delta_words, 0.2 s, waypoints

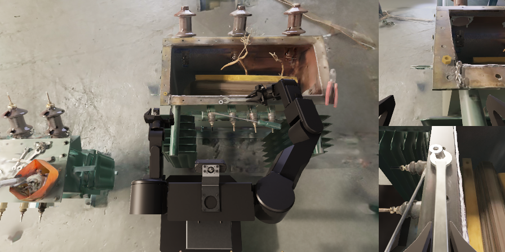R 298 1140 519, -83 56 -2, -2 0 100, 18. L -164 1103 442, 2 36 93, 100 -1 -2, 99. Camera 1350, -1 95 31, 100 2 0

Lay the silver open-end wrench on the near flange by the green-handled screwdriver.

R right 15 up 10 away 4 cw 1 tipright 1 close 18 L up 4 away 24 tipnear 10 cw 5 tipleft 1 close 56
